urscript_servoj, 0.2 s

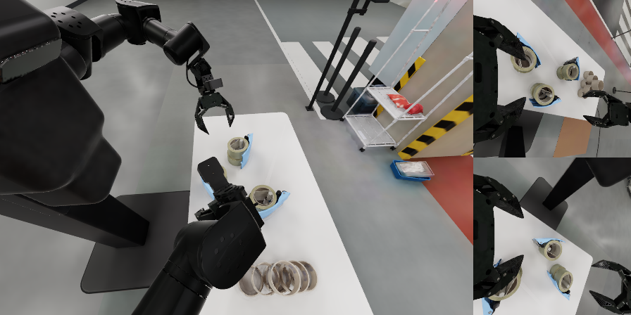R joints -66 -54 80 -113 -19 21 71, 355 -78 181, -27 46 -85, 86 52 1, 95. L joints -59 83 -65 -133 60 50 -27, 376 202 207, 22 -52 -83, -91 -41 1, 95. Camera 403 -301 717, 5 60 -80, 100 -7 0
servoj([-1.1557, -0.9372, 1.4007, -1.9706, -0.3402, 0.3585, 1.2352]) # right
rq_move(0) # right
servoj([-1.0223, 1.4467, -1.1416, -2.3177, 1.0557, 0.8735, -0.4690]) # left
rq_move(0) # left

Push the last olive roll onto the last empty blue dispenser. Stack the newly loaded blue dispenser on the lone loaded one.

servoj([-1.1546, -0.9395, 1.4015, -1.9705, -0.3388, 0.3615, 1.2390]) # right
